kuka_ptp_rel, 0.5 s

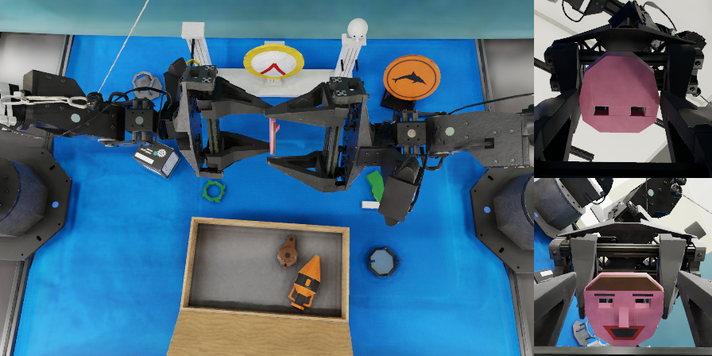R joints -13 -3 48 -22 -48 -44, 46 -9 242, -5 100 2, 51 1 86, 69. L joints 16 -1 48 20 -49 -134, 67 8 227, 1 -100 -1, 51 0 86, 55. Camera -137 -2 687, 28 1 -96, 2 -100 -1

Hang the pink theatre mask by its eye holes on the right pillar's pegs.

R: PTP_REL {A1 0.07, A2 -0.03, A3 -0.09, A4 0.26, A5 0.03, A6 0.31}
R: GRIP(29.1)
L: GRIP(14.3)
